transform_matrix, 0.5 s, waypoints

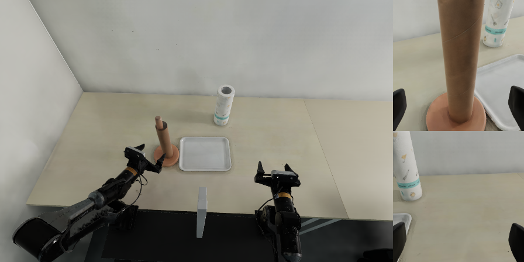R 177 -303 197, 97 -4 -25, -5 -100 -3, 100. L 233 193 179, 86 -38 -34, -41 -91 -1, 100. Camera -184 -8 952, 57 2 -82, 4 -100 0
right matrix: 0.246 -0.048 0.968 0.177 -0.043 -0.998 -0.038 -0.303 0.968 -0.033 -0.248 0.197; gripper: 0.100
left matrix: 0.307 -0.405 0.861 0.233 -0.148 -0.914 -0.378 0.193 0.940 -0.011 -0.340 0.179; gripper: 0.100

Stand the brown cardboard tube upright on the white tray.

left matrix: 0.292 -0.415 0.862 0.237 -0.139 -0.910 -0.391 0.187 0.946 -0.005 -0.323 0.184
